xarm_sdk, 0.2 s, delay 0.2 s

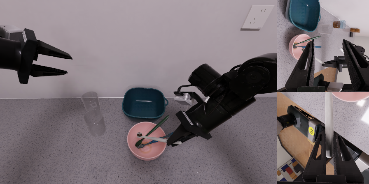R 282 -61 188, -16 63 -76, 14 -74 -65, 10. L 403 224 350, 58 -64 -51, 14 -53 83, 44. Camera 114 36 495, 77 -1 -64, -1 -100 0
right.set_servo_cartesian([281.7, -61.5, 187.6, -139.2, 1.4, 12.2])
right.set_gripper_position(87)
left.set_servo_cartesian([402.9, 223.7, 350.0, 121.2, -12.8, 34.8])
left.set_gripper_position(392)

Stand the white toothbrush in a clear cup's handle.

right.set_servo_cartesian([306.2, -17.1, 219.5, -132.0, -15.2, 13.5])
right.set_gripper_position(0)
left.set_servo_cartesian([402.0, 210.3, 351.2, 120.9, -10.1, 33.9])
left.set_gripper_position(385)
